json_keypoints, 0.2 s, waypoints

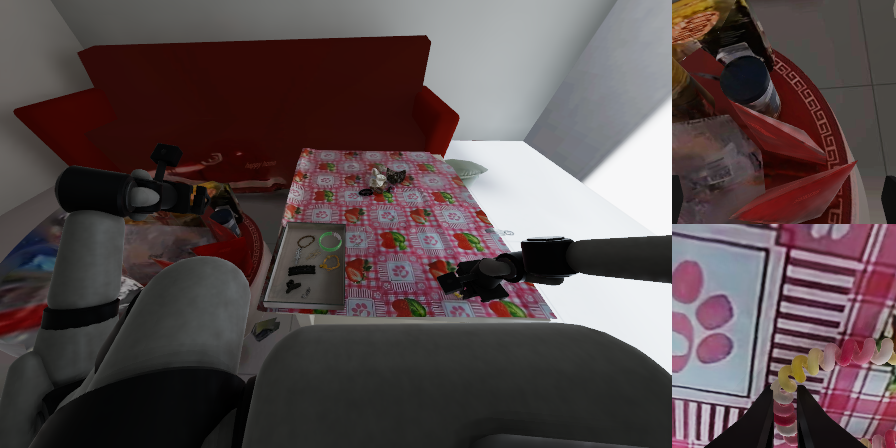R 305 -296 14, 0 1 -100, 99 15 0, 10. L 478 440 221, 75 11 -65, -2 -98 -19, 89. Base. Camera 64 58 544, 70 0 -72, -1 -100 0
{"right": {"points": [305.8, -297.4, 134.0, 290.4, -298.5, 14.0, 320.1, -294.1, 13.9]}, "left": {"points": [388.2, 427.0, 298.7, 477.3, 386.5, 210.4, 479.7, 493.6, 231.0]}, "base": [0.0, 0.0, 0.000]}

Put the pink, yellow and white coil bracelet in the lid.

{"right": {"points": [304.1, -297.8, 163.3, 292.6, -298.4, 43.3, 315.5, -294.9, 43.3]}, "left": {"points": [388.2, 426.7, 298.5, 477.5, 386.4, 210.3, 479.5, 493.5, 230.9]}, "base": [0.0, 0.0, 0.001]}
